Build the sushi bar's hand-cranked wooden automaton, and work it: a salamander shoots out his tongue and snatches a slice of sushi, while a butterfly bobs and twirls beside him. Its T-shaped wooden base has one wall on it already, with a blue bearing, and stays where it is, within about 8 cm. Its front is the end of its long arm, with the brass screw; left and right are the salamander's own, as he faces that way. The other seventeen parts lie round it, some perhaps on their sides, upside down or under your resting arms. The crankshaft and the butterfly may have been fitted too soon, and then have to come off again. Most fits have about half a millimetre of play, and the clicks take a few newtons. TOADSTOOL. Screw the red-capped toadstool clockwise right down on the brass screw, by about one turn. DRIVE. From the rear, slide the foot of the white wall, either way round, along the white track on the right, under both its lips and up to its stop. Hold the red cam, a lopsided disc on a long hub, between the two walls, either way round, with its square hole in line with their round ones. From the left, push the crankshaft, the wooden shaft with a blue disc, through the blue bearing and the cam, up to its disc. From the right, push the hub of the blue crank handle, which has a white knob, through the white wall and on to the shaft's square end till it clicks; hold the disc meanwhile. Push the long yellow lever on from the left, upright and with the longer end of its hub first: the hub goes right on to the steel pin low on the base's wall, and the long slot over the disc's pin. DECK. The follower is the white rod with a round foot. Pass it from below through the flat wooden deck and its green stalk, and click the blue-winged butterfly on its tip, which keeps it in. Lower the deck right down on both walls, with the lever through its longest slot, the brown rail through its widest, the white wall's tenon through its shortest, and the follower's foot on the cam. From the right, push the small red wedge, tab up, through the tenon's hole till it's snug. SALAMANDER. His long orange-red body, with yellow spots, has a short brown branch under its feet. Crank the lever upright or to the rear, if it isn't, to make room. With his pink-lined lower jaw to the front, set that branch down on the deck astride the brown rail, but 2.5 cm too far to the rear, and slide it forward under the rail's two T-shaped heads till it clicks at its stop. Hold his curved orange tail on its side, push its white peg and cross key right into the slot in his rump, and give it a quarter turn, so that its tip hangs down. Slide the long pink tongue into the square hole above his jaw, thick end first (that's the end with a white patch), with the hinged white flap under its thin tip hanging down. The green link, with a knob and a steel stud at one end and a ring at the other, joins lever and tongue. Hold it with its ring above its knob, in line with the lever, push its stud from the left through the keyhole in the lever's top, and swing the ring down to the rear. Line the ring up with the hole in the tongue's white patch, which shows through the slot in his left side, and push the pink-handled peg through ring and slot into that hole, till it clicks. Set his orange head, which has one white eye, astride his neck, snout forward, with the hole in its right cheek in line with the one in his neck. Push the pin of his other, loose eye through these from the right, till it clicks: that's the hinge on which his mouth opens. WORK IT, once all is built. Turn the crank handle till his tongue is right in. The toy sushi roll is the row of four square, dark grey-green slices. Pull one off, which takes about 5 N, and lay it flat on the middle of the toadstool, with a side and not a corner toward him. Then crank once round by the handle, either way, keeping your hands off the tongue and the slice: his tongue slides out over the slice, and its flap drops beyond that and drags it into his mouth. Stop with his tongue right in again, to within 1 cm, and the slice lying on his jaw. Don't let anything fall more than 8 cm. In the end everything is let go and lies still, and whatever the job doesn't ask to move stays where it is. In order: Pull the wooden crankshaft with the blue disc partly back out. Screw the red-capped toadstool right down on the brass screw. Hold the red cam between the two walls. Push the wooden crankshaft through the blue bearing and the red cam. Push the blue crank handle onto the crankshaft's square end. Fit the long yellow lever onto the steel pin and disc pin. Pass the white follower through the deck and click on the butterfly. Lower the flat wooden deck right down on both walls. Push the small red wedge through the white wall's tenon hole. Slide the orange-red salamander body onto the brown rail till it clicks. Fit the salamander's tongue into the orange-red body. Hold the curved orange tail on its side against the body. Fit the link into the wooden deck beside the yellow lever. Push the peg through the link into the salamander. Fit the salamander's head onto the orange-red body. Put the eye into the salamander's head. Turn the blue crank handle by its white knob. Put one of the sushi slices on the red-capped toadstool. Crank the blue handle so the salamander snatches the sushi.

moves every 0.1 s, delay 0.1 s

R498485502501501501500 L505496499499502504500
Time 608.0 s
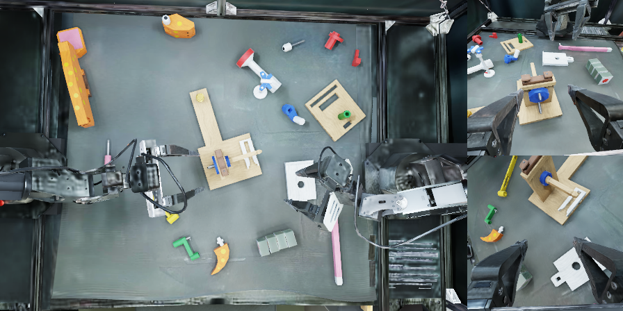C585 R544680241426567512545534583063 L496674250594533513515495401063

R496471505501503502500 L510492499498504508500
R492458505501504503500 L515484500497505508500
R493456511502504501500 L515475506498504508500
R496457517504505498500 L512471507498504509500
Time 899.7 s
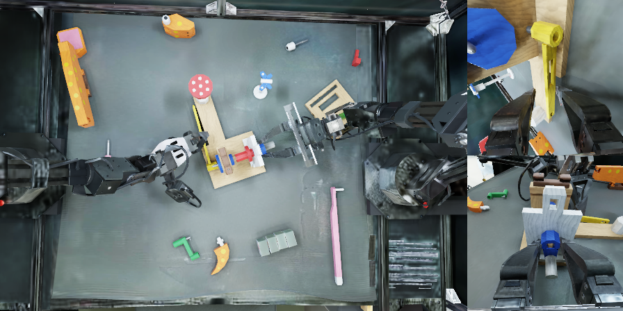C585 R529692262410528465462494592023 L496705272567565537438576479028

L504490500504500499500
L504489498504500499500
L504488498504500499500
L504487497503501499500
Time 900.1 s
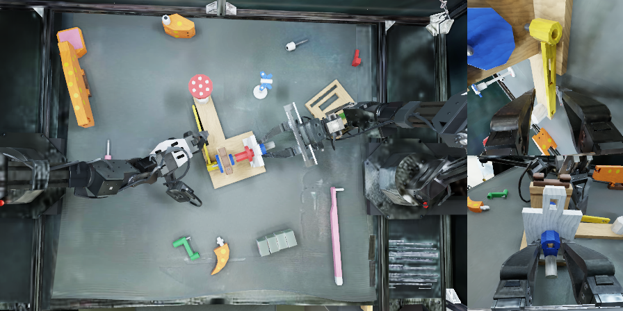C585 R529692262410528465462494592023 L495704272565564540437575482028

L505486497503501499500
L504486496505501499494
L504486495507501499494
L505486494508501500500
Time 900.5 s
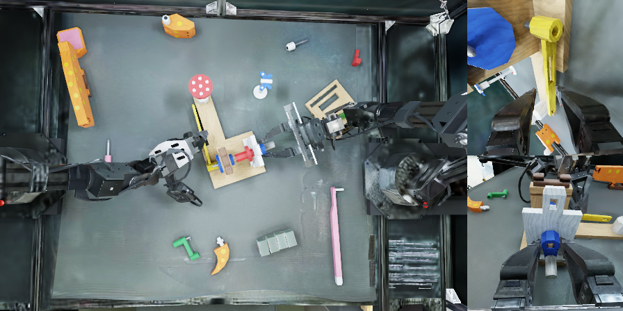C585 R529692262410528465462494592023 L495702273563564544435575486024

L506486493508501500500
L506486493508501500500
L506487492508501500500
L505490492505501499500
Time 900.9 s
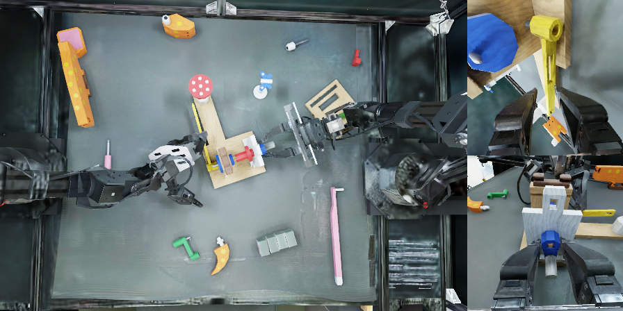C585 R529692262410528465462494592023 L495700272561561551433574493023

L505493493
L506495493
L506495493
L505496493
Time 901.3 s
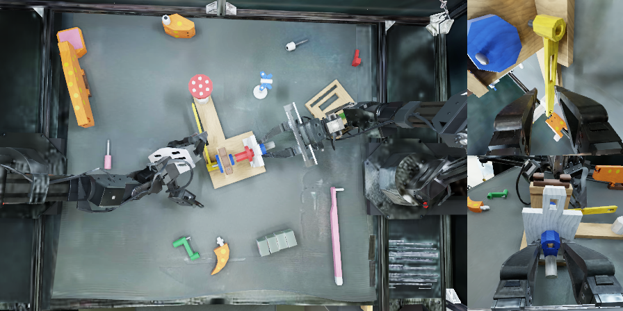C585 R529692262410528465462494592023 L495699272561560552433574493023

L505496493
L505496494
L504497494
L504497494
L505497495
L504497495
L504497495
L503497495
L504497495
L504497495
L504497496
L504497495
L504497495
L504497496
L503499496498501499500
L501500498497501499500
L500502500495501499500
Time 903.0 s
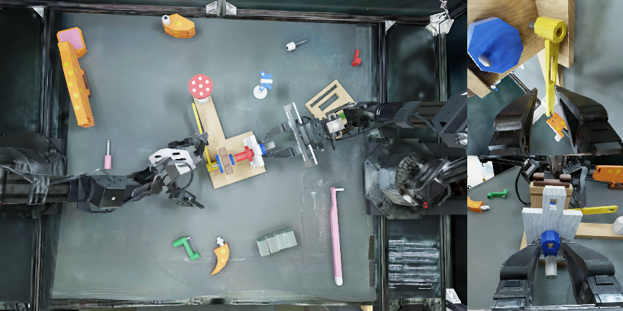C585 R529692262410528465462494592023 L496699271562560551433574493023

L498503501494500499500
L498503501492501499500
L498503501491501499500
L499505501490501499500
